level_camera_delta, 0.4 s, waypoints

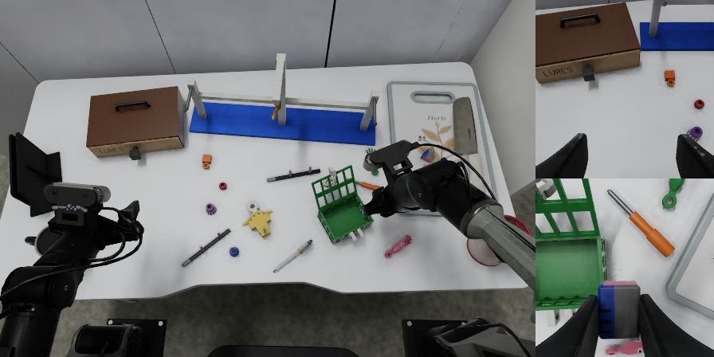R 203 727 266, -12 96 27, 92 1 38, 26. L -295 622 221, 8 66 74, 99 0 -11, 61. Camera 844, -4 92 40, 100 4 0

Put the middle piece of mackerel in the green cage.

R446566494501495500474 L500500500500500500499
